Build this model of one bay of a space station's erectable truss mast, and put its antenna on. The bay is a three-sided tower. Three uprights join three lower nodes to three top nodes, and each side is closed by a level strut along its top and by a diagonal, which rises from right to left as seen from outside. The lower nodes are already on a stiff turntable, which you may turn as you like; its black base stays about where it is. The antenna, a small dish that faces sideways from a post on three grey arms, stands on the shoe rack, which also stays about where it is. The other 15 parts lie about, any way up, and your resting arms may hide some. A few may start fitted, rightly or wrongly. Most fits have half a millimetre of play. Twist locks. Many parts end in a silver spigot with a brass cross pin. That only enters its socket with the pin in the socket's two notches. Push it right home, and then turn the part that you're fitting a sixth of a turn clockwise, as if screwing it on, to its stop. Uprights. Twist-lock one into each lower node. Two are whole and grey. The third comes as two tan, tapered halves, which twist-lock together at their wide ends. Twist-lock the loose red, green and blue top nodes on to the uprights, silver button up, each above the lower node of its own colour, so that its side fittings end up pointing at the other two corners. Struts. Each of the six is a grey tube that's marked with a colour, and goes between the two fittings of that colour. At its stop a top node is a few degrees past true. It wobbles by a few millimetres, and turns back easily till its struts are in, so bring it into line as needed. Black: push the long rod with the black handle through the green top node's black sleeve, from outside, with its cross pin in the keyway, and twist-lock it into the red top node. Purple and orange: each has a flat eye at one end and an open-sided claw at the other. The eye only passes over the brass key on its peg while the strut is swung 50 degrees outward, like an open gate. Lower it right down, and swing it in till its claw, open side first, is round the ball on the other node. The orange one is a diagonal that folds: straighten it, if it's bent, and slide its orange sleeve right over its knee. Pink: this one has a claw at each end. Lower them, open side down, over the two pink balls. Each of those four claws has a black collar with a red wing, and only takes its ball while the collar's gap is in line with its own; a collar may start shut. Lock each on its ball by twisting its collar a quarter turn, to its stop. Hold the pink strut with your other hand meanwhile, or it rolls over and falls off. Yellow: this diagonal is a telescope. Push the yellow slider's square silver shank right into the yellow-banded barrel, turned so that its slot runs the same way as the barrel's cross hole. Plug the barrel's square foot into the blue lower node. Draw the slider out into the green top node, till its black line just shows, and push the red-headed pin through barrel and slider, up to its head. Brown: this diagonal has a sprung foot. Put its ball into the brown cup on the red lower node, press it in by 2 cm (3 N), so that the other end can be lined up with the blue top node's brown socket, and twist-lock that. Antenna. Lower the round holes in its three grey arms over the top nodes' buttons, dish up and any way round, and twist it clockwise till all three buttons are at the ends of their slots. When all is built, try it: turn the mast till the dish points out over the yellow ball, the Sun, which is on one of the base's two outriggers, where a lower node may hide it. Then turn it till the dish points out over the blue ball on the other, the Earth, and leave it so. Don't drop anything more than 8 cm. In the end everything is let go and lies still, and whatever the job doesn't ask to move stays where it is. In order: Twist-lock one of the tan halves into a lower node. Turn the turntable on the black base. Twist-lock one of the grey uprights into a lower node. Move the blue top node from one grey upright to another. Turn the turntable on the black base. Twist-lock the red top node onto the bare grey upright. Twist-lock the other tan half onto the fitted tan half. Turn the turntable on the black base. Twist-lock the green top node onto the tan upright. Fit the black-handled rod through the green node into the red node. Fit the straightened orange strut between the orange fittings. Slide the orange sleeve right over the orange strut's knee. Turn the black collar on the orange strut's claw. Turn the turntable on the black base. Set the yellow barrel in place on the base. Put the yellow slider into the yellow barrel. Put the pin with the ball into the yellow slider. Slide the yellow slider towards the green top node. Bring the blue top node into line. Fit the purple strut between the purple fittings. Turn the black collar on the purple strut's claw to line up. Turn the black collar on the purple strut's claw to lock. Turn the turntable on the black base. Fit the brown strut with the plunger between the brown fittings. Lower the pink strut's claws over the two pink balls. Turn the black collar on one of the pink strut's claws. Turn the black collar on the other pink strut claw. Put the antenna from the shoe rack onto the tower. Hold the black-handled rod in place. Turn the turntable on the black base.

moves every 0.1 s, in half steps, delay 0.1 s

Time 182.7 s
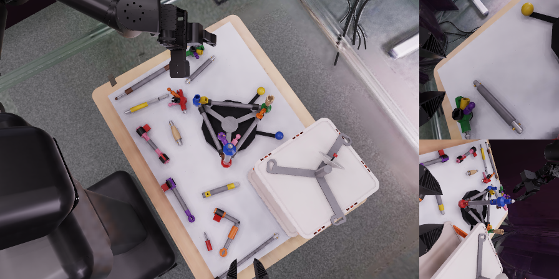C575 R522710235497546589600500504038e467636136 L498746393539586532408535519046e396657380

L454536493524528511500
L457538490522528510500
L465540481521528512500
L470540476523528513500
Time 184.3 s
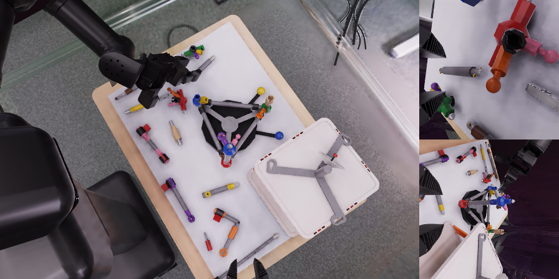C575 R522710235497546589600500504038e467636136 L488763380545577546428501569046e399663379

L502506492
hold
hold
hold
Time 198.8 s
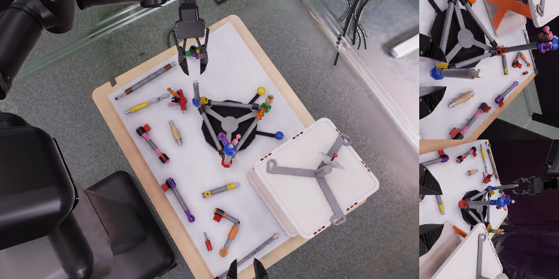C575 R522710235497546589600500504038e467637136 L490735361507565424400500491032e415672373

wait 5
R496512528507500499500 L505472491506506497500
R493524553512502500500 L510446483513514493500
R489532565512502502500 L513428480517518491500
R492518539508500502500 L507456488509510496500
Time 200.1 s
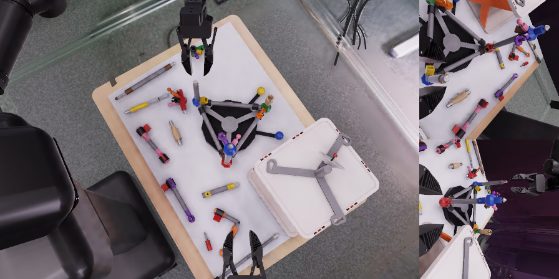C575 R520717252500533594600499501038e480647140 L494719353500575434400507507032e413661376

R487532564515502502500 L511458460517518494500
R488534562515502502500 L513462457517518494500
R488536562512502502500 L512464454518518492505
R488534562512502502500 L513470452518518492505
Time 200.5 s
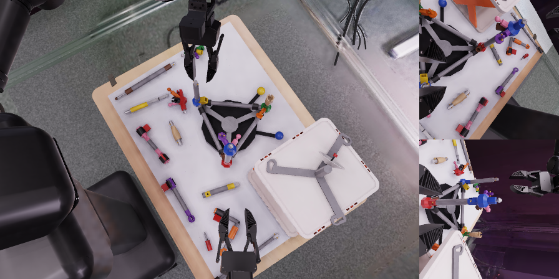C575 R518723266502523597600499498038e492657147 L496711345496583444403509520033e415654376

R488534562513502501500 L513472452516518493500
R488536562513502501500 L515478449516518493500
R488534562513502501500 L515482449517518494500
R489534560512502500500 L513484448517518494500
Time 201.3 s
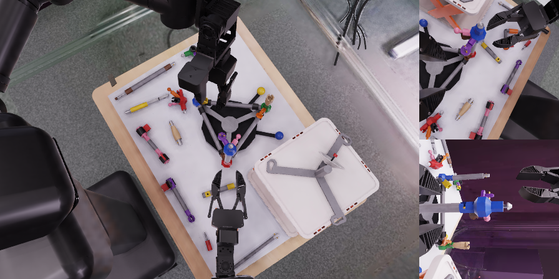C575 R514735292505503600600501495038e506682169 L502704324493594467412510547037e426645371

R501506510 L526500437521524491500
L519500453517518494500
L520502461515514494500
L522506464516514493500
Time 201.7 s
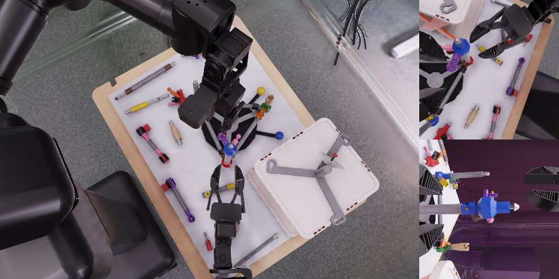C575 R514737295506501600600501494038e505687173 L507704313495598480420508560037e434641365

L520506461515516494500
L512502479509510496500
L513502484508508498500
L517504486509508496500
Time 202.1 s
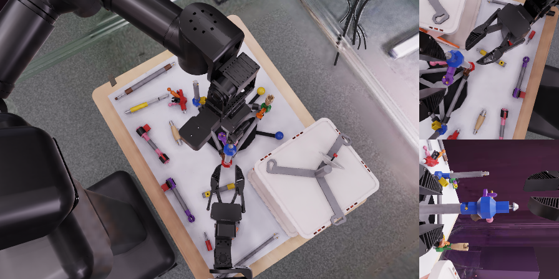C575 R514737295506501600600501494038e505687173 L510704307497599489426505567037e440639359

L514506483508508498500
L512504491506504497500
L510502494505504498500
L508502493505504498500
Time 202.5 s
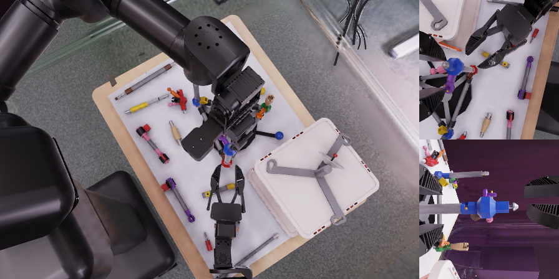C575 R514737295506501600600501494038e505687173 L513705304498600494430503571037e443639356

L508502493505504498500
L508502493505504498500
L509502496504504497500
L505502498
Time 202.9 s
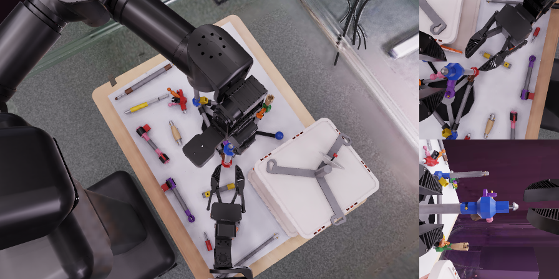C575 R514737295506501600600501494038e505687173 L514706302499600497432502573037e445638353

hold
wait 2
R500500516 L502518501503500499500
R501500528 L503530499
R501498530 L497534496
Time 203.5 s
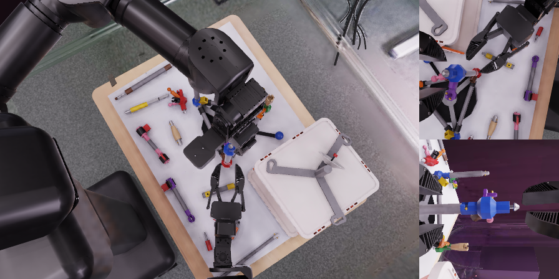C575 R514737297506501600600501494038e505687174 L515707302501600498432502574037e446638353

R504498521 L497526496502500501500
R502500517 L499520497
R503500515 L499518497
R503500515 L498516499
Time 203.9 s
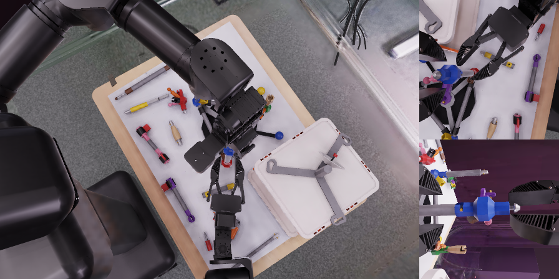C575 R514737301506501600600501494038e506688177 L515712301500600499433501574037e447640352

R504500514 L497514501
R502500513 L498514499e502518501
R502500513 L498516499e502520501
R502500513 L498514499
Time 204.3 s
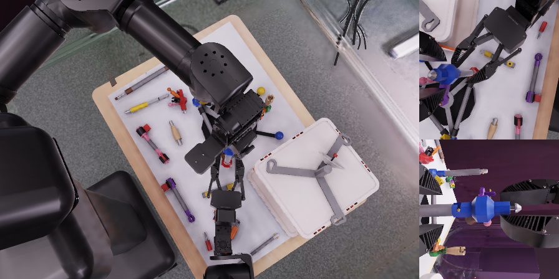C575 R514737303506501600600501494038e507689178 L515715301500600500433500574037e447642352

R502500508500498500461 L500506500499498502463
R503500504500498500461 L500502500500498500463
R502498501500500500471 L500500500500500500473
R499498502500500500485 L497502501500500500484
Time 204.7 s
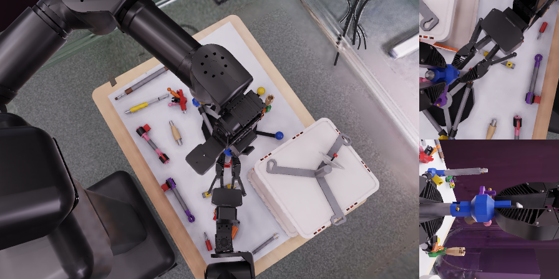C575 R514737305506501600600501494015e507690179 L515716301500600500432501573017e447644352

R501498503500500500485 L497502501499500502484
R499498502500500500485 L497502501499500502484
hold
hold
hold
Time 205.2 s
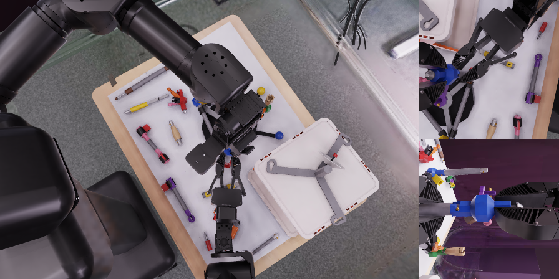C575 R514737305506501600600501494015e507689179 L515716301500600499432501573017e447644352

hold
L500502500
L500500500
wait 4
L501500498
L501498498
hold
hold
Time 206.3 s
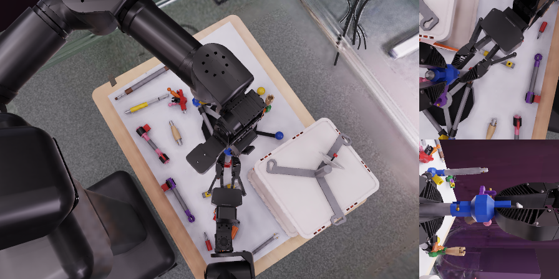C575 R514737305506501600600501494015e507689179 L515716301500600499432500573017e447644352

hold
hold
R500500500
R501500498
hold
hold
hold
hold
R501502498
R502504497
R501504498
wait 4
L501500503502484501490
L501502503502470501490
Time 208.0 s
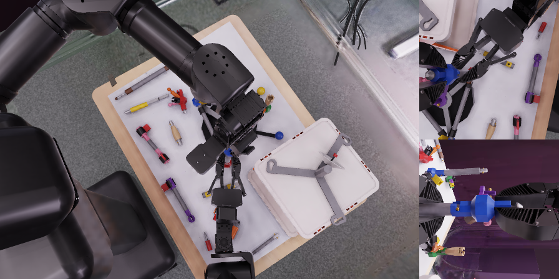C575 R514737304506500600600501494015e507690179 L515716301499600499430500572017e447644352

L499502502501466498490
L501500503501464498490
L501500503500464500490
L501500503500464500490e502512501
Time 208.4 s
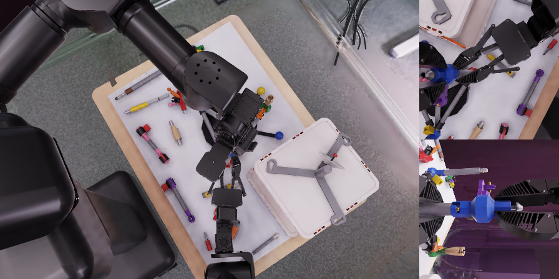C575 R515737304506500600600501494015e507690179 L515716301499600499415500552017e447643353

L501500503502464501490e503514499
L502500501500464500490
L502500501501464498490
L503500504501462498490
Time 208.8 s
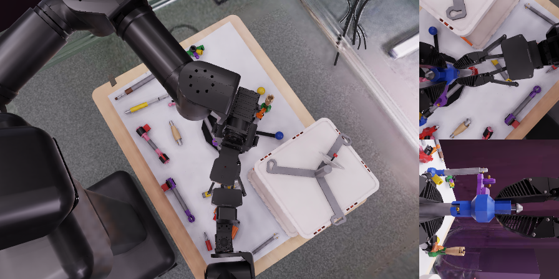C575 R515737305506500600600501494015e507690179 L515716301499600499404499527017e448644352

L503500504500464500490
L503500504500464500490
L503500504501464498490
L503500504501464498490
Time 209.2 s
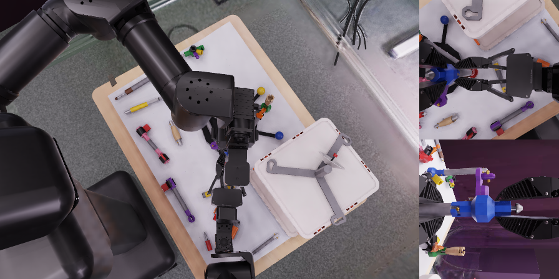C575 R515737305506500600600501494015e507690179 L515716301498600499400498501017e449645350

L503500502501462498490e513518484
L505500503501462498490e514520483
L505500503500478500490
L505500503
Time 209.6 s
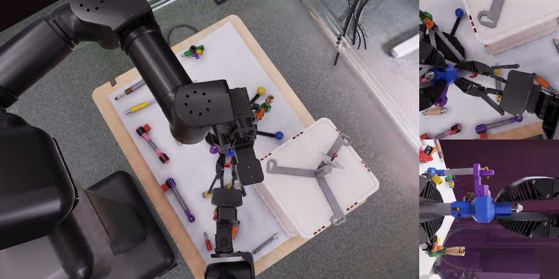C575 R515737305506500600600501494015e507690179 L514716301499600499403498476017e451647347

L504500505
L504500505
L504500505
L504500505
L503500504
L503500504
L503496504
L503492502
L503488502
L503482504
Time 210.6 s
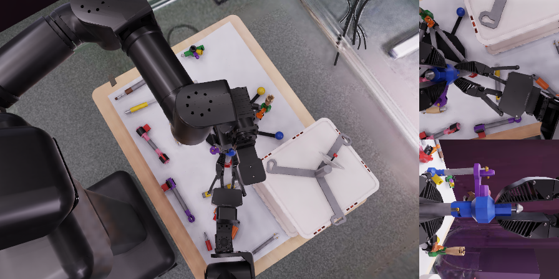C575 R515737305506500600600501494015e507690179 L515716301498600499403498475017e452647347

L503486504
L503488502
L503486502
L503482502
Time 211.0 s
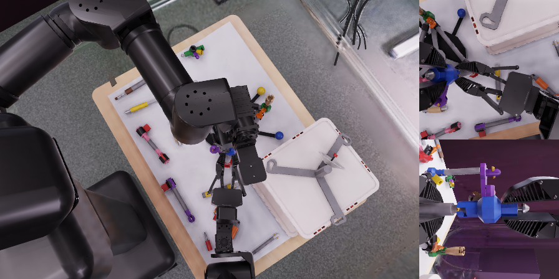C575 R515737305506500600600501494015e507690179 L515714301498600499403498475017e452646347

L503482504
L503482504
L503482502
L503482502
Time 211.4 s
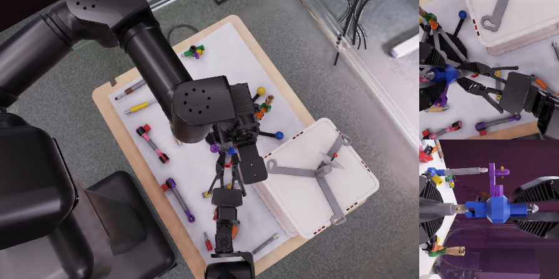C575 R515737305506500600600501494015e507690179 L515711302499600499403498475017e451644347

L499484502
L497486501
L498492499
L498496499
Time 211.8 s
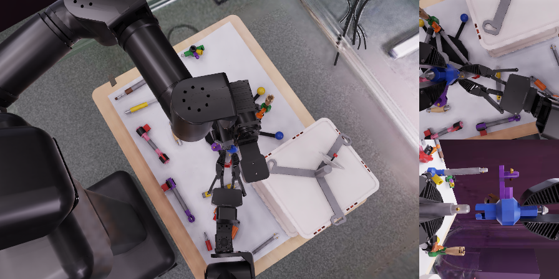C575 R515737305506500600600501494015e507690179 L515708302499600499403499475017e451643346

hold
hold
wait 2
R500500500500500500514
R500500500500500500505
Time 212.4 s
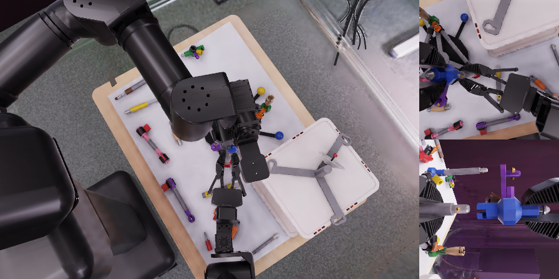C575 R515737305506500600600501494016e507690179 L515708302499600499403499475017e451643346

R500500500500500500523
R500498500500500500518
R499496481500500500514
R499496465500500500506
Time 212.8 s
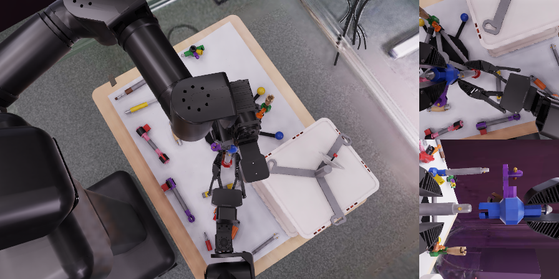C575 R515737304506501600600501494035e507689179 L515708302499600499403499475017e451643346

R495498463
R495498481
R494496485
R496494482
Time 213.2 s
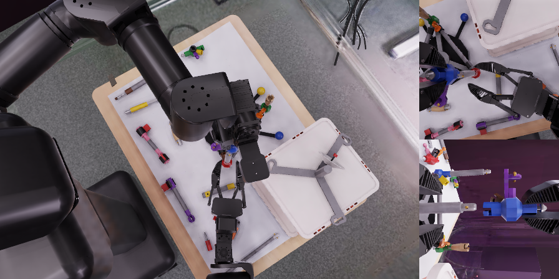C575 R515738298506502600600500494039e506687175 L515708302499600499403499475017e451643346

R496498482
R496498486
R495496488
R495496488
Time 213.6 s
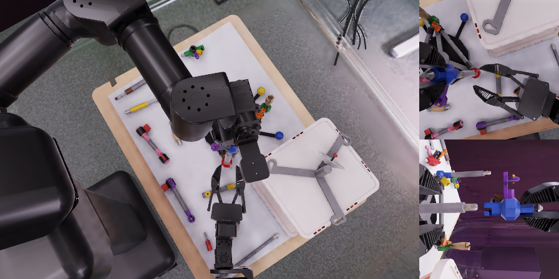C575 R514738294506502600600500494039e505687173 L515708302499600499403499475017e451643346

R495496488
R497496489
R497498494
R497496498
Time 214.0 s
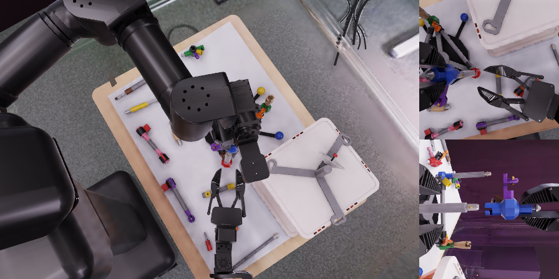C575 R514737292506502600600501494039e505686171 L515708302499600499403499475017e451643346

R497496501
R497496501
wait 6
R499488472496498500500 L498500503508508493490
R498474446491498500500 L498498508514514487490
